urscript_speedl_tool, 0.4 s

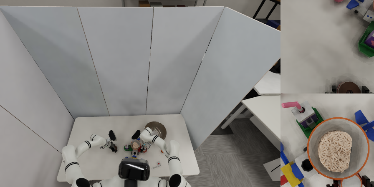R 47 1252 440, -4 100 -1, 58 3 81, 55. L -220 1268 453, 28 95 14, 47 -1 -88, 55. Camera 1295, 1 75 66, 100 -1 0

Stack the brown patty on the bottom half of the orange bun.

speedl(in_tool([0.000, 0.000, 0.000, 0.00, 0.00, 0.00]), a=5) # right
rq_move(17) # right
speedl(in_tool([0.000, -0.001, 0.003, 0.01, -0.01, 0.00]), a=5) # left
rq_move(140) # left
